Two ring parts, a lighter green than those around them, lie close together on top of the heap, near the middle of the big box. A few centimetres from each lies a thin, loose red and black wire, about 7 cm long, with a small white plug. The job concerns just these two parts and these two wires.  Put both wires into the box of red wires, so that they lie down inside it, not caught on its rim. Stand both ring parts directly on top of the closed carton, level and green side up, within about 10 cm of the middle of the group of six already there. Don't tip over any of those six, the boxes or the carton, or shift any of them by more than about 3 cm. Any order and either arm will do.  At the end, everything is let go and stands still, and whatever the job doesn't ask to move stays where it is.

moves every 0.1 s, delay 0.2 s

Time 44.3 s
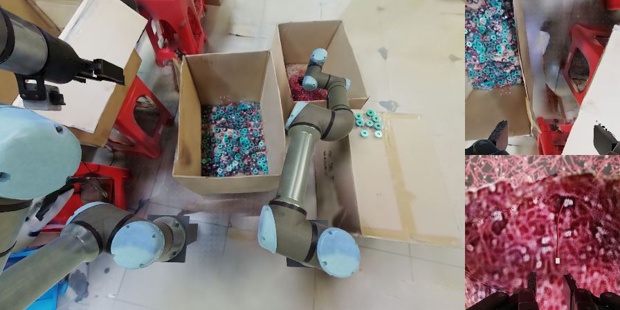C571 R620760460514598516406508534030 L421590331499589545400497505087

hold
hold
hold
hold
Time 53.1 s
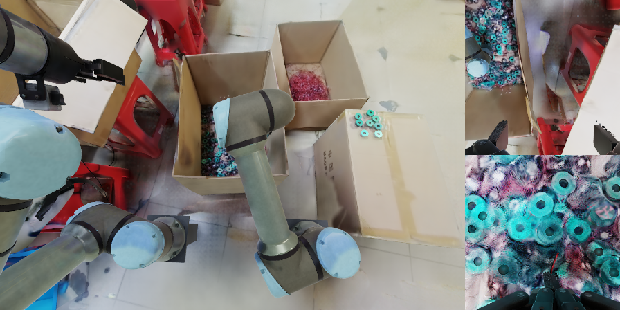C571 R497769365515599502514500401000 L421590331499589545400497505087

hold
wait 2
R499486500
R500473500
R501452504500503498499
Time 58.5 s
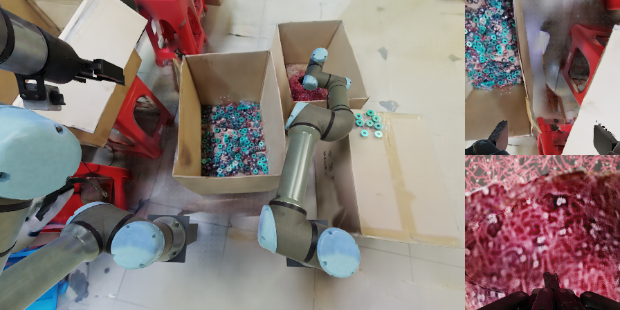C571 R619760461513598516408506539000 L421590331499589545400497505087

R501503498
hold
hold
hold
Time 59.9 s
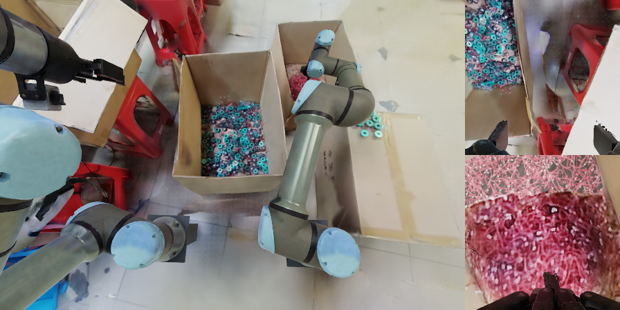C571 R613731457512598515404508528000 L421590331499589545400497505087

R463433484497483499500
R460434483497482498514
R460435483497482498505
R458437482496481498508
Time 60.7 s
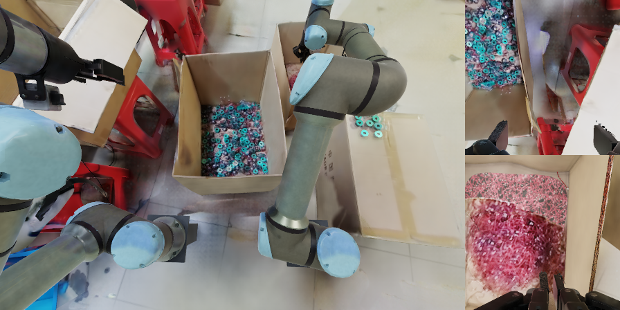C571 R585685445510599511402511484009 L421590331499589545400497505087

R449446479496479497500
R444453477496478497506
R440458476496478496500
R434474474497476495505
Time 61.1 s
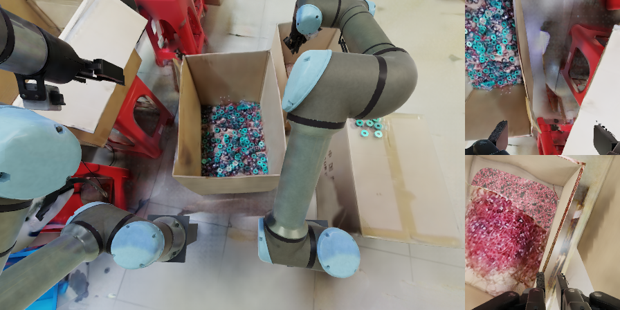C571 R568665438510599510410513458015 L421590331499589545400497505087

R432486473497475494500
R432508472497475494505
R434519473497476494500
R441538474497478495506
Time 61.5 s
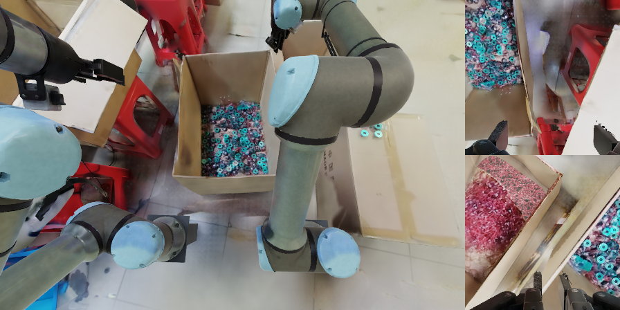C571 R542657428514599509430516430020 L421590331499589545400497505087

R447546476497479495500
R455557477496481496506
R458562478496482496500
R462565479496483497500
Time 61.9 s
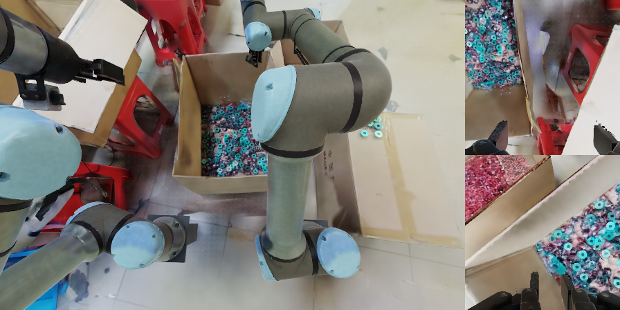C571 R524670420517598509449517415026 L421590331499589545400497505087

R464566480496483497500
R467567480495483497500
R468568480495484497500
R470569480495484497500
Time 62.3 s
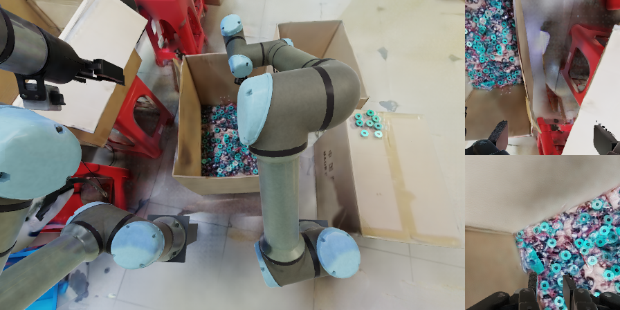C571 R509696412519598508472514405029 L421590331499589545400497505087

R470570480495484497500
R472570481495484497500
R472570481495485497500
R474570483496486498500
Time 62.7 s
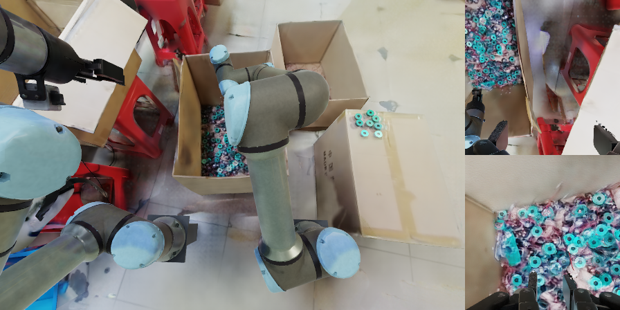C571 R500717406521598507489509401029 L421590331499589545400497505087

R474571483496486498500
R478570484496487498500
R480569484496487498500
R489559488497491498500
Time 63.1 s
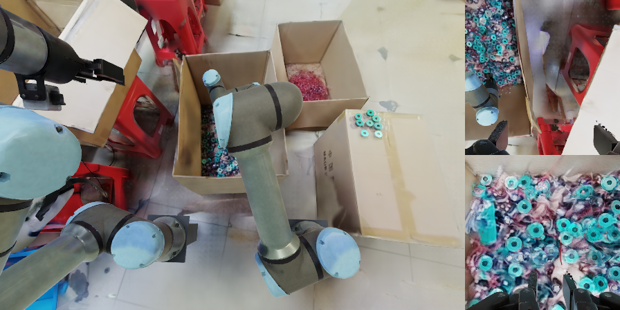C571 R491742400522597505507504400029 L421590331499589545400497505087

R495549491498494499500
R502534496
R503528497
R503515499
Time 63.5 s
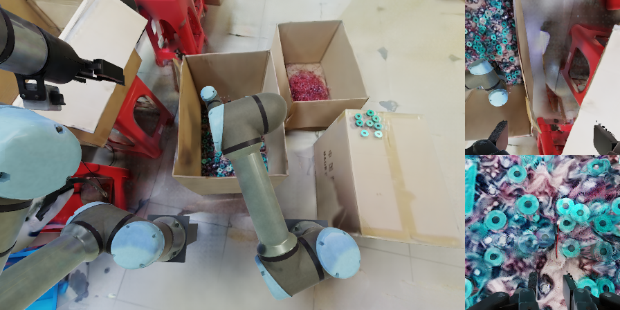C571 R487762396524597504518500402029 L421590331499589545400497505087

R502507499
R500501500
hold
hold
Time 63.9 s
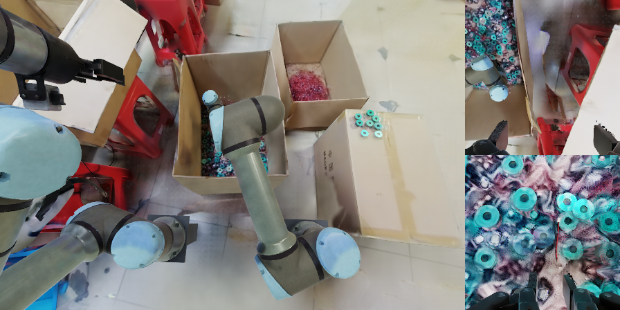C571 R488767396524597504518500402029 L421590331499589545400497505087

hold
hold
R510504498499498503480
R519508497498495507480
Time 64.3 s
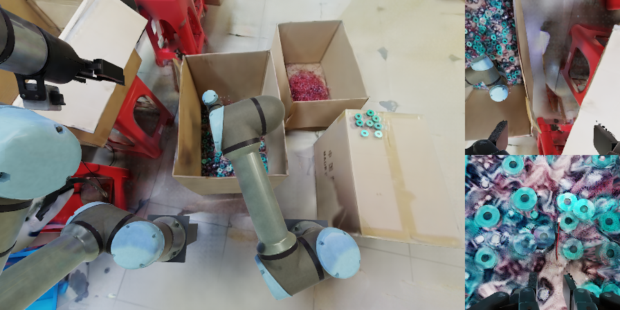C571 R488767396524597504518500402029 L421590331499589545400497505087

R525511497498493510481
R521510500498492512500
R514511500499495508500
R509510501499497504500
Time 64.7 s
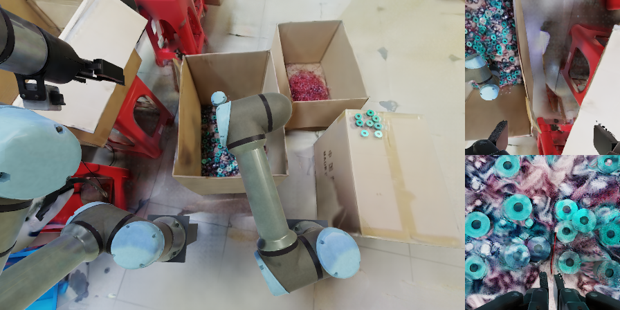C571 R494771394515599503524499403009 L421590331499589545400497505087

R503506501
R503503501
hold
hold
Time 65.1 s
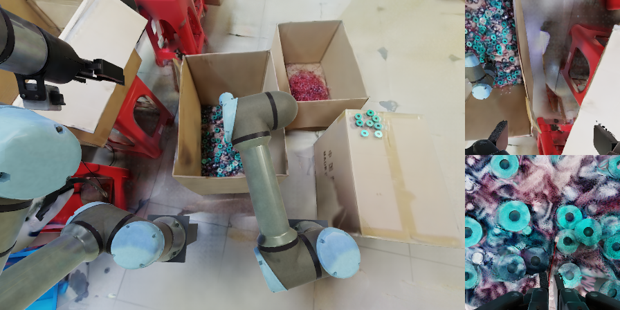C571 R497774394510600502528500404009 L421590331499589545400497505087

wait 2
R498503500500498500500
R497506499500496501500
R496508499500496501500
R496507499500497501500
R498507499
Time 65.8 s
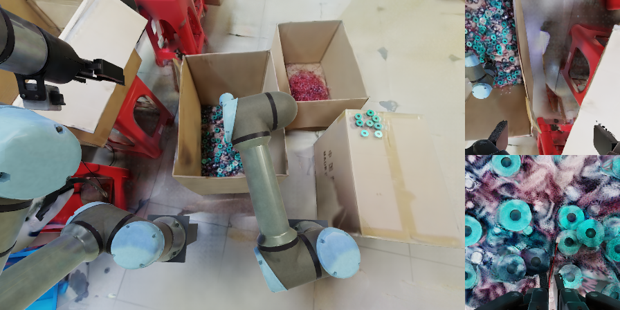C571 R497775394509600503530500405009 L421590331499589545400497505087

R498505500
R498504500
R498503500
R498502500
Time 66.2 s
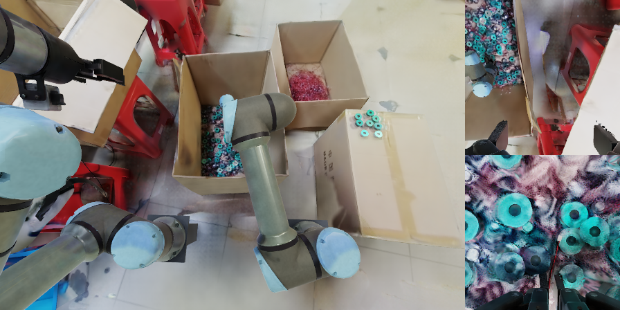C571 R497778394509600503532500405009 L421590331499589545400497505087

R499502500
R499502500
R499502500
hold
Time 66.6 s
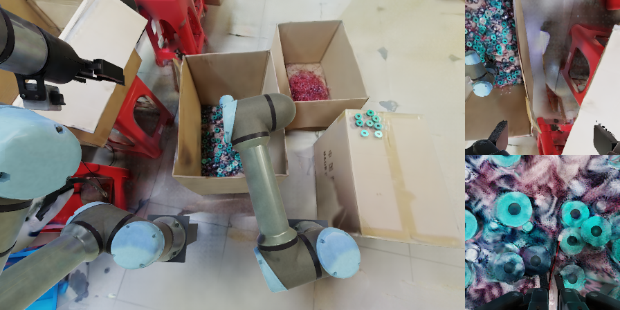C571 R497779394509600503532500405009 L421590331499589545400497505087

hold
hold
hold
hold
R499501500
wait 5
R499501500
hold
hold
hold
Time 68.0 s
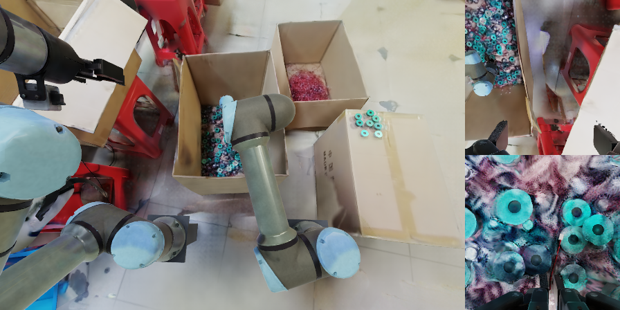C571 R496779394509600503532500405009 L421590331499589545400497505087

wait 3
R500500500500500500491
R500500500500500500491
R500500500500500500492
hold
hold
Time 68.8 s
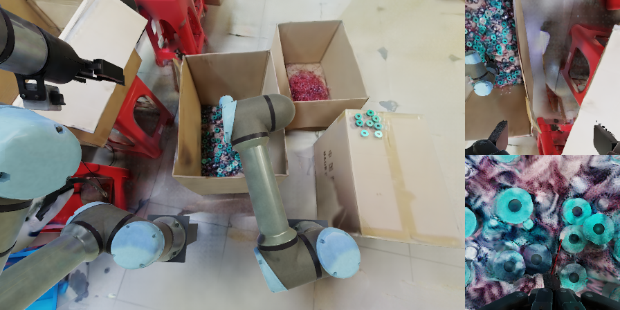C571 R496779394509600503532500405002 L421590331499589545400497505087

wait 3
R500496499
R500492499
R499486498
R497481499
R496476497
R496472497
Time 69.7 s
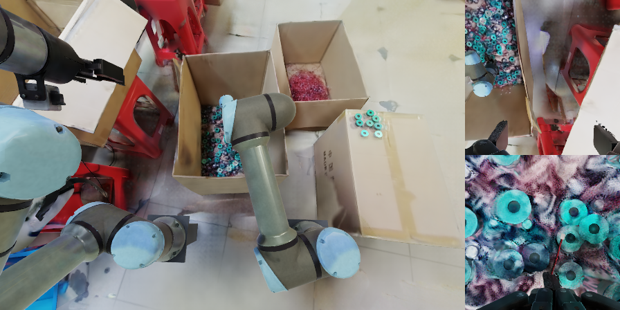C571 R496777393509600503532500405002 L421590331499589545400497505087

R497480499
R499490500
R500498501
hold
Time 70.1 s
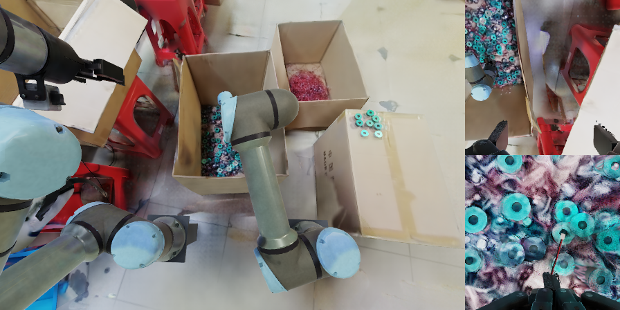C571 R495769393509600503532500405002 L421590331499589545400497505087

hold
hold
hold
hold
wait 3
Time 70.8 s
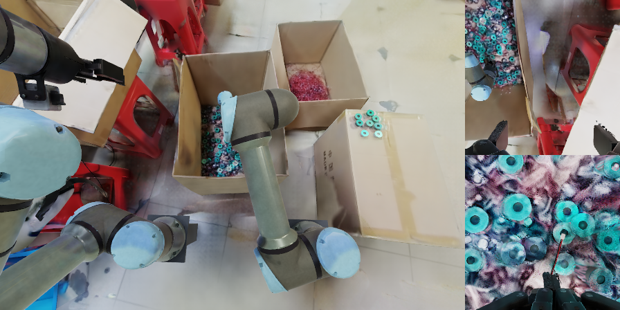C571 R495769393509600503532500405002 L421590331499589545400497505087

R500486500
R500473500
R501450503499499498498
R502439505499498496498
R506427510498497494498
R508426511498497493498
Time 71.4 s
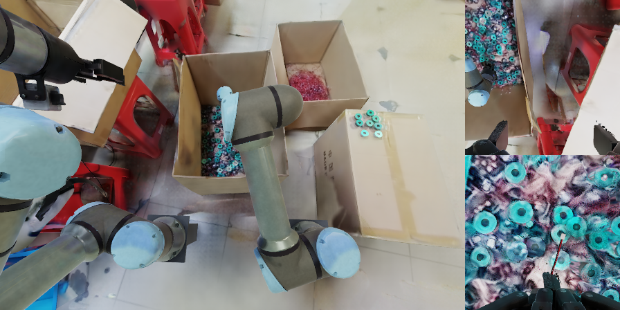C571 R495758393510600502533499405002 L421590331499589545400497505087

R513425515498496494498
R516425517499496495498
R521426519499495497498
R524426520500495497498
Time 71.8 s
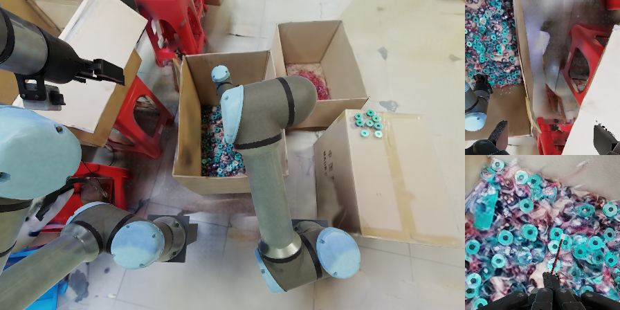C571 R499731397517598500536494407002 L421590331499589545400497505087

R526427520500495498498
R527428520500495499498
R530429522499495499498
R532430522500494499498
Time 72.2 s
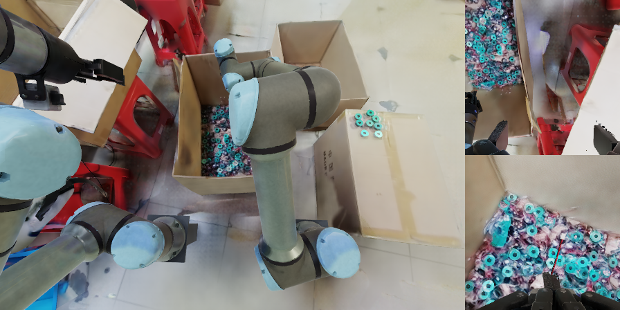C571 R507705404520598500542492410002 L421590331499589545400497505087

R534432523500493500498
R536434523500493500498
R541437525500493501498
R544440526501492501498
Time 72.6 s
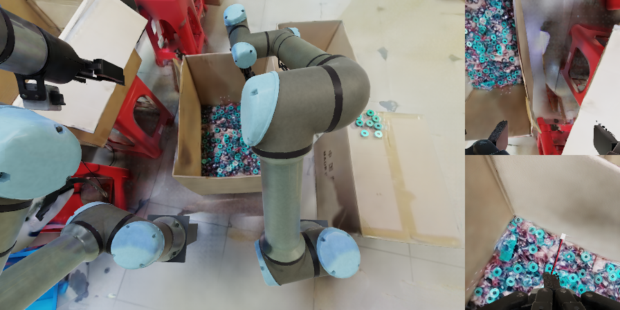C571 R518680411521598501549491413002 L421590331499589545400497505087

R554451528501491502498
R559461530502490502498
R567482531502489502498
R569495531503488503498
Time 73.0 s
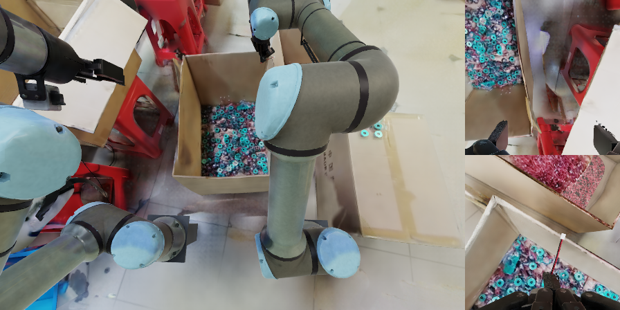C571 R535660421519598504558492419002 L421590331499589545400497505087

R567518530502488502498
R564532529501488502498
R558547527500488501498
R556551526501488501498
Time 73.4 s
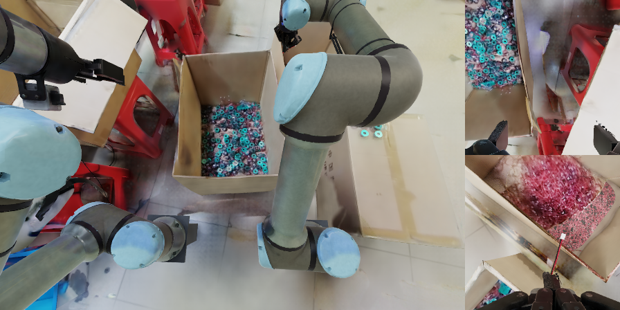C571 R559660431515598509569496428002 L421590331499589545400497505087

R551557524500489500498
R549558523500489500498
R546561522500489500498
R545563521500489500498
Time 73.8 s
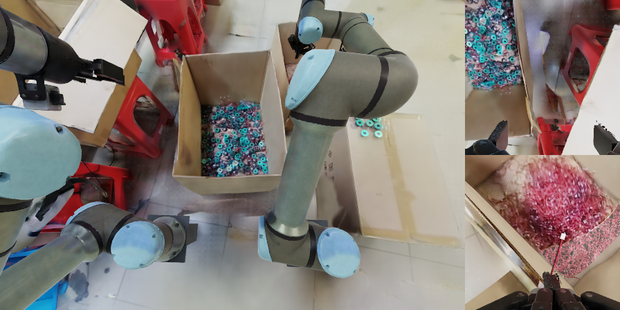C571 R579678440513598512579497439002 L421590331499589545400497505087

R543565521500489500498
R542565521499490500498
R540567520499490499498
R538568519499490498498
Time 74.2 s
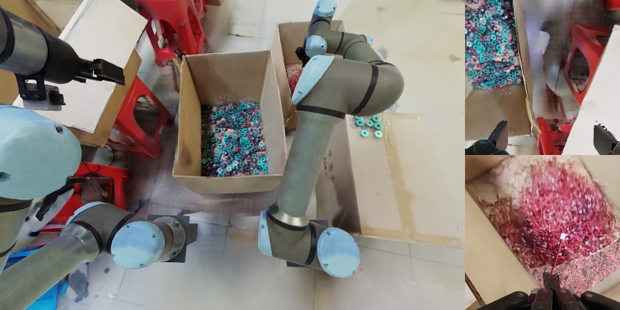C571 R595700448511598514587497450002 L421590331499589545400497505087

R535571517500490498498
R533572516499490498498
R528573515499492498498
R525573513499492498498
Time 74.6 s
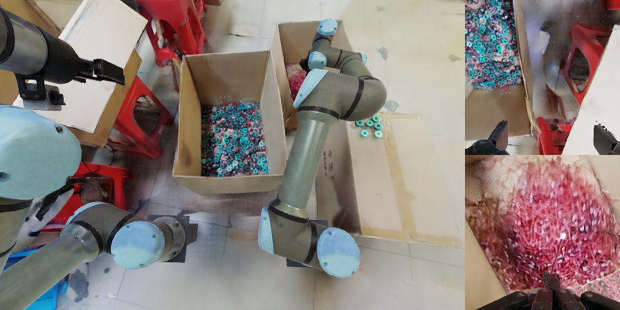C571 R608724455511598514592495462002 L421590331499589545400497505087

R518565508499495498498
R513557505499496499498
R506544502
R503537501
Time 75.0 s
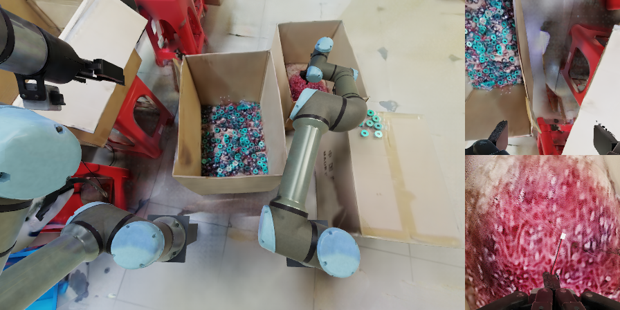C571 R616747459512598515595493470002 L421590331499589545400497505087

R501526499
R500521499
R500512499
R500507499
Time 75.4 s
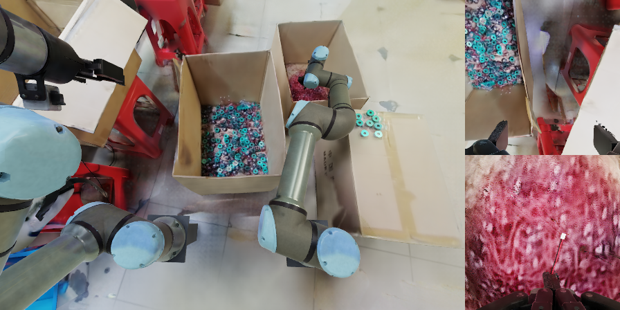C571 R618759460512598514595492471002 L421590331499589545400497505087

R500503499
R500503499
hold
R500502499
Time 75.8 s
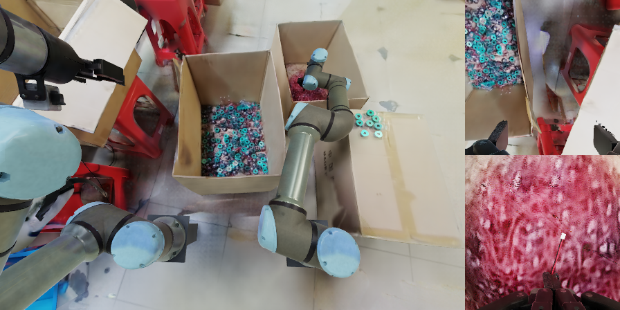C571 R618761460512598514595492471002 L421590331499589545400497505087

R500502499
hold
hold
hold
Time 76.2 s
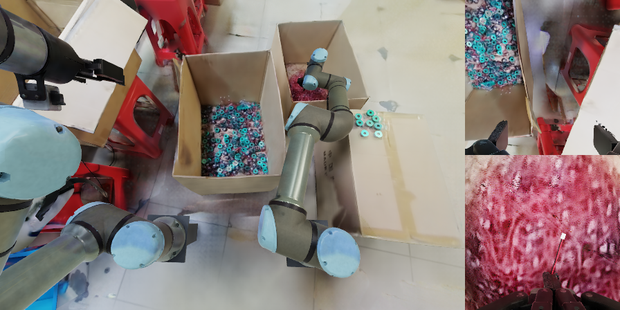C571 R618761460512598514595492471002 L421590331499589545400497505087

hold
hold
R500501500500500500528
R500500500500500500528
R500487500500500500527
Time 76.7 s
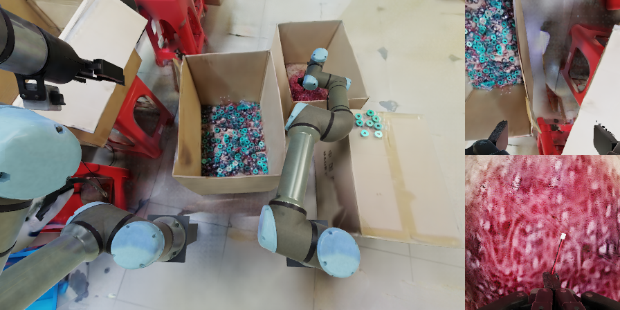C571 R618761460512598514595492471002 L421590331499589545400497505087

R500474500500500500515
R500452501
R501441502
R500437501
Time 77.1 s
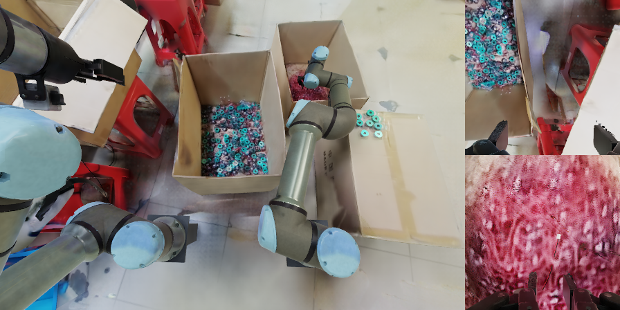C571 R618754459512598514595492471029 L421590331499589545400497505087

R500440501
R500453501
R500462501
R500480501
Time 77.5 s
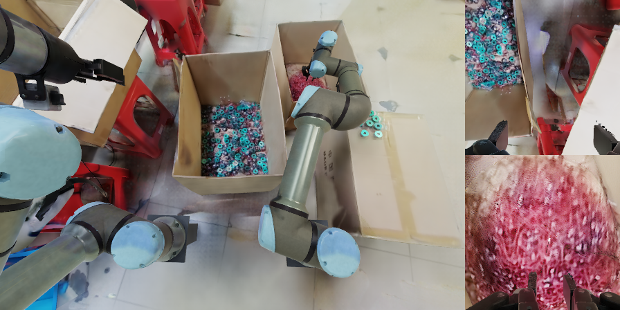C571 R618736459512598514595492471030 L421590331499589545400497505087

R500490500
R500498501
hold
hold
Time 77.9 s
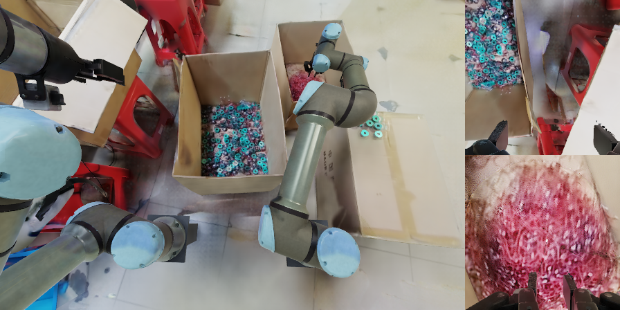C571 R618729460512598514595492471030 L421590331499589545400497505087

hold
hold
hold
hold
